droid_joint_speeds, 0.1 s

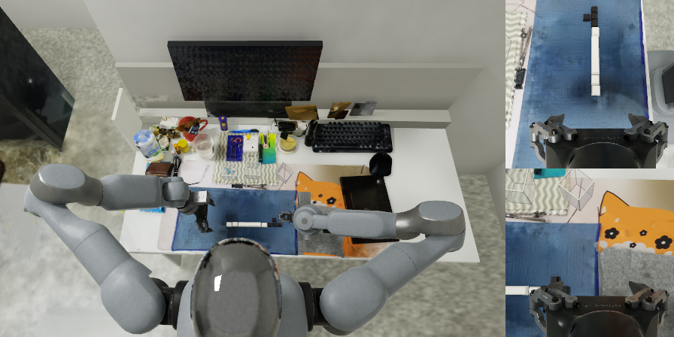R joints 13 36 -89 126 128 -2 63, 353 -182 76, 34 0 -94, 0 -100 0, 102. L joints -40 -43 119 -113 -58 21 18, 338 140 75, 0 -34 -94, -100 0 0, 101. Camera -41 -31 1357, 42 2 -91, 1 -100 -1

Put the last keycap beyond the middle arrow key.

done
